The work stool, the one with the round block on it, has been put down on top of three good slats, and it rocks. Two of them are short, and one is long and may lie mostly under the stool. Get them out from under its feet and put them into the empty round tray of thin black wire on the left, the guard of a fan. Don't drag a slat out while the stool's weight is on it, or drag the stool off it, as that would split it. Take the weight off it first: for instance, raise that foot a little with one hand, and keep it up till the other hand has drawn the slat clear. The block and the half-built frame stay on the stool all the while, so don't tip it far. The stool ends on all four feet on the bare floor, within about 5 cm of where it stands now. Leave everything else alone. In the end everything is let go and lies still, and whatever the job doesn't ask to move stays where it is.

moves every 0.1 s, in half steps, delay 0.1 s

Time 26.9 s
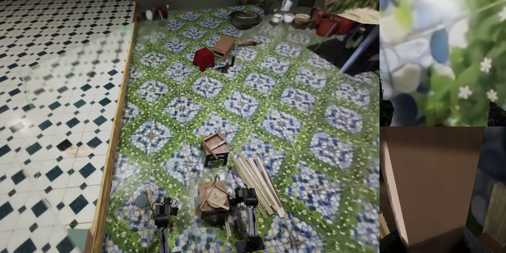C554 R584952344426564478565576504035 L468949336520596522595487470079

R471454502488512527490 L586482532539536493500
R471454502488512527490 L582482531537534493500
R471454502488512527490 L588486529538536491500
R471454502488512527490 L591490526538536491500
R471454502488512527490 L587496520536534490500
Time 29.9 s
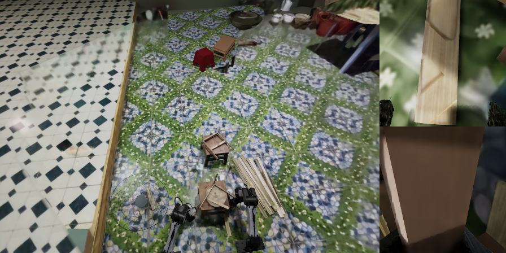C554 R584952344426563477564576501035 L511963333547581534560498420079

R472462500494508528490 L502498505
R472462500494510528490
R472462500492510527490
R472462500492510527490
R472462500492508527490
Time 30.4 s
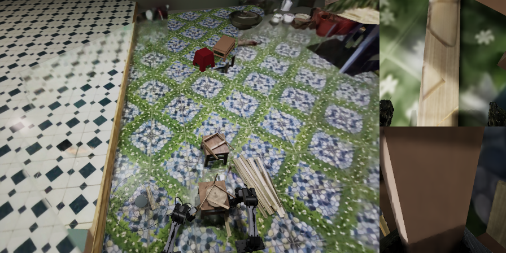C554 R584952344426563477564576501035 L511963334549580536559500420079

R472462500492510527490
R472462500492510527490 L499502497
R472462500492510527490
R472462500492510527490
R472462500492510527490
R472462500492510527490
R472462500492510527490
R472462500492510527490
R472462500492510527490
R472462500492510527490
R472462500492510527490
R472462500492510527490
R472462500492510527490 L500510500
R472462500492510527490 L501520503
R472462500492510527490 L502532505497502501500
R472462500492510527490 L504540506
R472462500492510527490 L504538506
R472462500492510527490 L503534503
R472462500492510527490 L502522501
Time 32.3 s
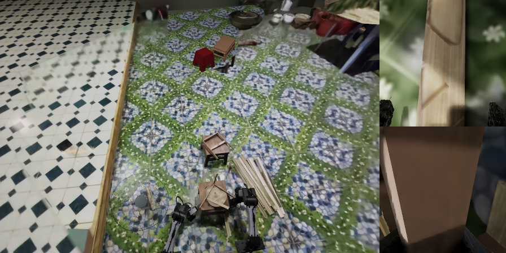C554 R584952344426563477564577501035 L512969336548580535559499419079

R472462500492510527490 L500516500
R472462500492510527490 L501514498
R472462500492510527490 L500512500
R472462500492510527490 L501512498
R472462500492510527490 L500512500
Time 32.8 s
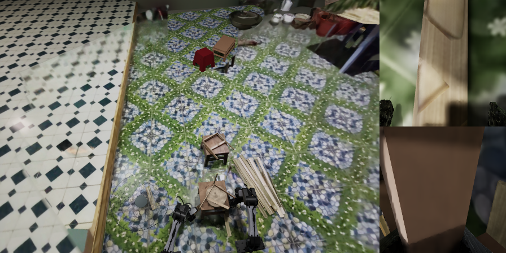C554 R584952344426563477564577501035 L512973336548581534559499419079

R472462500492510527490 L502512501
R472462500492510527490 L501512503
R472462500492510527490 L501510503
R472462500492510527490 L501510503
R472462500492510527490 L501508503
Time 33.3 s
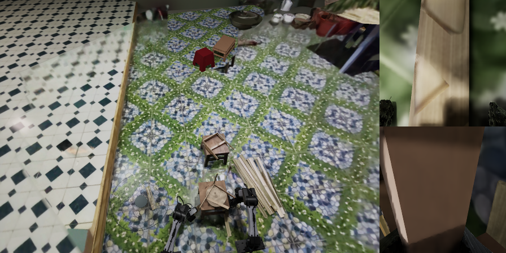C554 R584952344426563477564577501035 L512975336548581534559499419079

R472462500492510527490 L500506500
R472462500492510527490 L499506497
R472462500492510527490 L498506495
R472462500492510527490 L498506495
R472462500492510527490 L498506495
R472462500492510527490 L498506495
R472462500492510527490 L498506495
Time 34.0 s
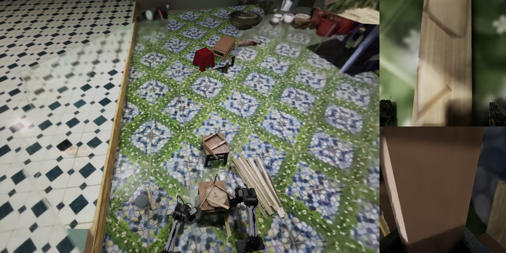C554 R584952344426563477564577501035 L512975336549580535559499419079

R472462500492510527490 L498506495
R472462500492510527490 L498506495
R472462500492510527490 L498506493
R472462500492510527490 L498506493
R472462500492510527490 L498502493497500503480
